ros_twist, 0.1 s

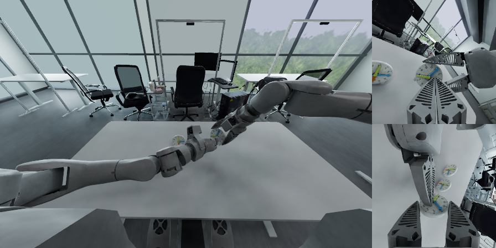R 337 -157 165, 37 30 -88, 75 47 47, 96. L 310 -155 172, 64 -71 -31, -37 -63 68, 0. Base. Camera -115 25 576, 81 0 -59, 0 -100 0

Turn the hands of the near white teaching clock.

right_twist: {linear: {x: 0.000, y: 0.000, z: 0.000}, angular: {x: 0.00, y: 0.00, z: 0.00}}
right_gripper: {position: 0.069}
left_twist: {linear: {x: -0.007, y: 0.005, z: -0.027}, angular: {x: 0.00, y: 0.00, z: 0.00}}
left_gripper: {position: 0.000}
cmd_vel: {linear: {x: 0.000, y: 0.000}, angular: {z: 0.00}}
